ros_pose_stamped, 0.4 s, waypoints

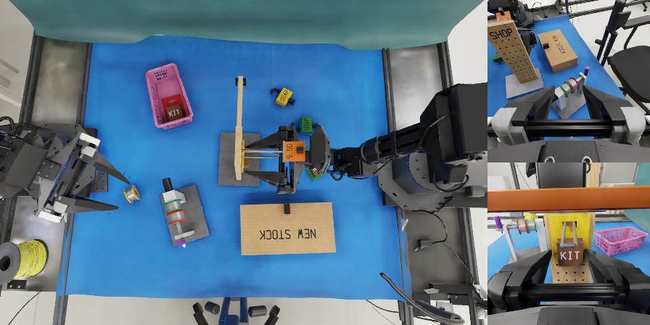R -2 -36 129, 0 100 3, 100 0 -1, 50. L -94 213 248, -31 -84 -44, -94 35 1, 43. Camera -132 -15 771, 19 0 -98, 2 -100 1
right_pose: {position: {x: -0.0021, y: -0.0357, z: 0.1291}, orientation: {x: -0.494, y: -0.489, z: -0.506, w: 0.511}}
right_gripper: {position: 0.0503}
left_pose: {position: {x: -0.0938, y: 0.2129, z: 0.2481}, orientation: {x: 0.486, y: -0.695, z: 0.301, w: 0.437}}
left_gripper: {position: 0.0429}

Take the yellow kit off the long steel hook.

right_pose: {position: {x: -0.0004, y: -0.0321, z: 0.1257}, orientation: {x: -0.496, y: -0.490, z: -0.503, w: 0.510}}
right_gripper: {position: 0.0504}
left_pose: {position: {x: -0.0937, y: 0.2129, z: 0.2480}, orientation: {x: 0.486, y: -0.695, z: 0.301, w: 0.436}}
left_gripper: {position: 0.0426}
